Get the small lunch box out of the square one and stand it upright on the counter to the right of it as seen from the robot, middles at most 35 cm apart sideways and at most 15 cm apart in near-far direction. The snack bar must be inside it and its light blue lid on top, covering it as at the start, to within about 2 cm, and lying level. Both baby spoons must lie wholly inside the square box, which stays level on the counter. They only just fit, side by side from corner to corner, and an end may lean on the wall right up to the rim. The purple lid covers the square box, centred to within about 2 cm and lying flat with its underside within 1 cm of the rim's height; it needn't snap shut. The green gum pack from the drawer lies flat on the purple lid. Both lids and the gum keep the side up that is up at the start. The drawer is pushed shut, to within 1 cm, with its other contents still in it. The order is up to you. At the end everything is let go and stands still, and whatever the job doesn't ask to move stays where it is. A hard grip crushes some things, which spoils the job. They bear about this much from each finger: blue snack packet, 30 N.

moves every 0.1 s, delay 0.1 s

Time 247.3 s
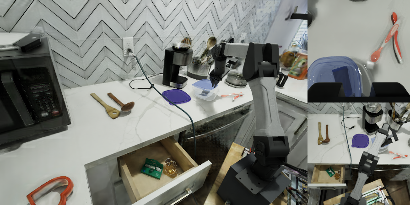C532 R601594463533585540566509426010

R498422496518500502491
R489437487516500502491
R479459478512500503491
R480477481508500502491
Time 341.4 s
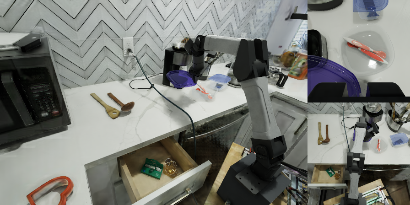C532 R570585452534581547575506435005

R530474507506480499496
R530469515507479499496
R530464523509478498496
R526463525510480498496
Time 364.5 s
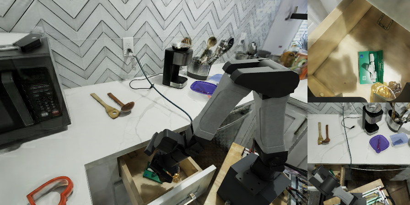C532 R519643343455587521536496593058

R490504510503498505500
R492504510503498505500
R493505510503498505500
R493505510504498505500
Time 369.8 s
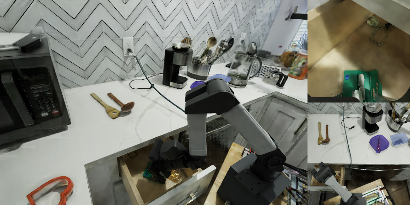C532 R511659355434568531534490594066

R487503498499498503500
R488504498499498503500
R488504498499498503500
R489505498499498503500
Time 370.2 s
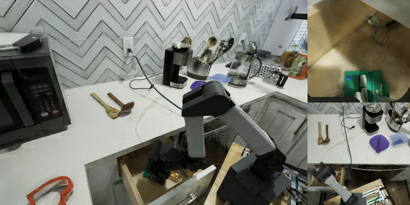C532 R511661355433567531534490594066

R490505498499498503500
R489505498498498502500
R491508497
R500500500500500500500
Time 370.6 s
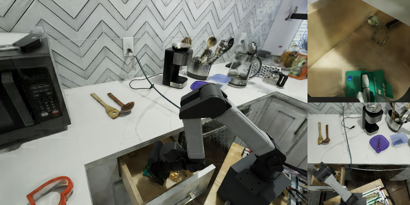C532 R510662356432565532535490593066

R500500500
hold
R500501497
R500500497499499499464
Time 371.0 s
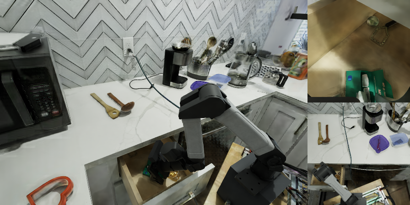C532 R510662357431565533535490593066

R500501497499499499464
R500501497499499499477
R500501497499499499486
R500501498499499499486
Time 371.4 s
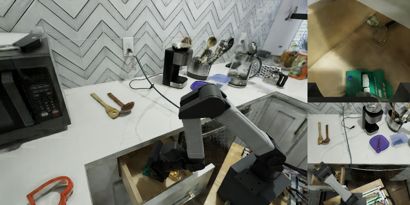C532 R510662357431565533535490593045

R500501498499499499486
R500500498
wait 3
R499498499500500500490
R498495499
R496492499
R495490500500500501490
R494487501
R492485502501500504490
R491485501501500504490
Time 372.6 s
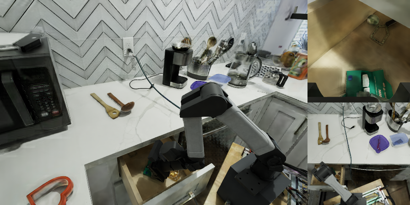C532 R511661357433567532535490593045

R490482501501500505490
R490480501501500505490
R490479502501500505490
R490479502501500505490
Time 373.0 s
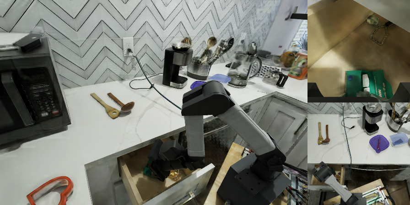C532 R510660357433567532535490593045

R491479501501500505490
R492481501501500505490
R492481501501500505490
R491480501501500505490
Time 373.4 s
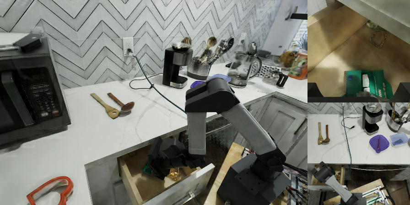C532 R510657357433567532535490593045

R491481501501500504490
R491480501501500505490
R491480501501500505490
R492481501501500504490
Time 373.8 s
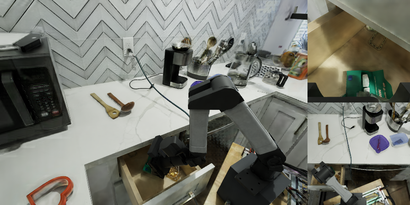C532 R510655357433566532535490593045

R492481501501500504490
R492480501501500504490
R493481501501500504490
R494481500501500504490
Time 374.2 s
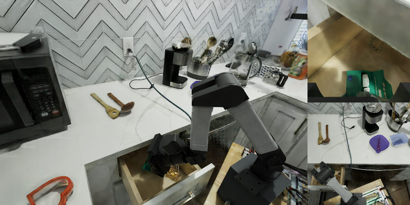C532 R510652357433567532535490593045

R494481500501500504490
R494482500501500504490
R493481501501500505490
R493480501501500505490
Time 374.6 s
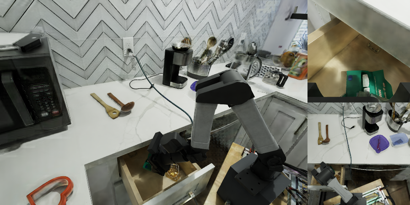C532 R510650357433567532535490593045

R494482501501500505490
R494481500501500504490
R494481500501500504490
R494482499501500504490
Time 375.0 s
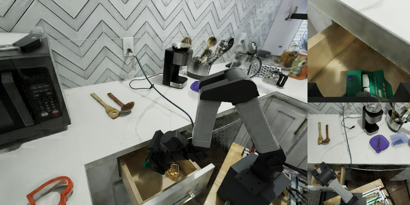C532 R510647357433567532535490593045

R495481499501500505490
R496482499501500504490
R496483498501500504490
R494482498501500504490
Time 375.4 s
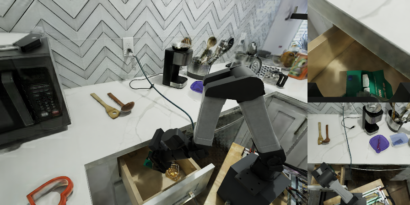C532 R511645356433567532535490593045

R495481497501500505490
R495483496501500504490
R497486495501500503490
R499490495500501502490
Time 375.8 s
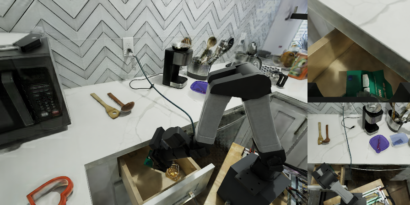C532 R511643356432567532534490593045

R501492496
R501489497
R499485497501502503490
R495482498501502505490
